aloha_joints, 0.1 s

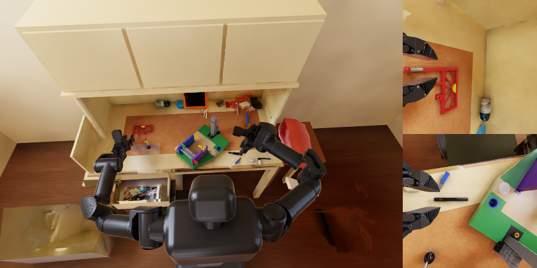R joints 106 -124 -106 -106 -14 58 70, 488 -236 76, 5 25 -97, 98 -21 0, 29. L joints -28 60 -24 -82 66 29 5, 634 486 59, 86 -2 -51, 0 -100 4, 33. Camera -165 36 1249, 55 -2 -83, -5 -100 -1
[-0.491, 1.048, -0.416, -1.423, 1.158, 0.514, 0.088, 0.35, 1.847, -2.162, -1.848, -1.856, -0.243, 1.007, 1.226, 0.31]

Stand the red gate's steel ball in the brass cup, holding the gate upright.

[-0.493, 1.041, -0.420, -1.418, 1.153, 0.512, 0.087, 0.36, 1.847, -2.162, -1.848, -1.856, -0.243, 1.007, 1.226, 0.30]
